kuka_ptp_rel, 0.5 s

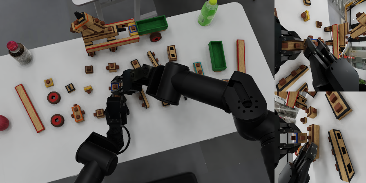R joints -71 -12 109 -53 117 -9 -28, 547 57 81, 17 68 -71, -98 21 -3, 31. L joints -14 21 -47 -86 40 19 30, 515 59 30, 82 -18 -54, -22 -98 0, 31. Camera 239 46 1045, 27 -7 -96, -25 -97 0

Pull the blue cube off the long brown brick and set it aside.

R: PTP_REL {A1 0.33, A2 -0.29, A3 -1.96, A4 -0.18, A5 0.77, A6 -1.38, A7 -0.90}
R: GRIP(0.0)
L: PTP_REL {A1 0.41, A2 -0.07, A3 -0.42, A4 0.49, A5 -1.99, A6 -3.83, A7 -0.70}
L: GRIP(0.0)
